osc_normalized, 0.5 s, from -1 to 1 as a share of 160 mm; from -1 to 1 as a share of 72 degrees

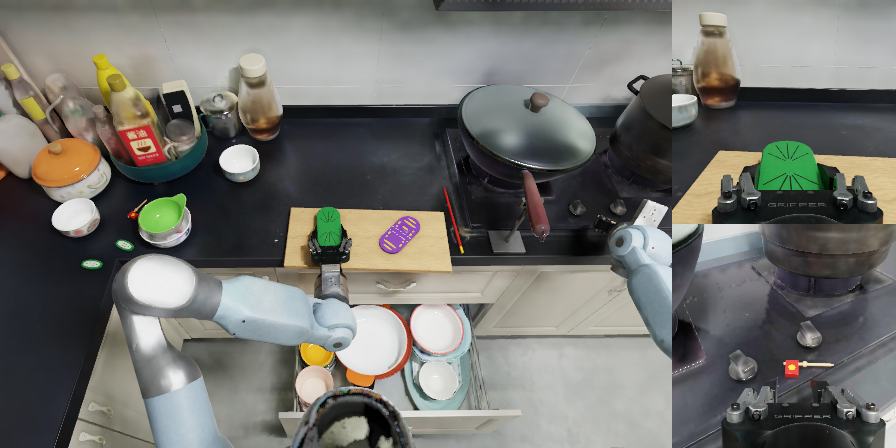R 595 -675 53, 66 -39 -65, -51 -86 0, 37. L 593 34 42, 97 4 -23, 4 -100 0, 62. Camera 2 18 891, 58 0 -82, 0 -100 0

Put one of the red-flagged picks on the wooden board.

[0.000, 0.000, 0.000, 0.000, 0.000, 0.000, 0.32, -0.001, 0.000, 0.034, 0.000, 0.000, 0.000, 0.60]
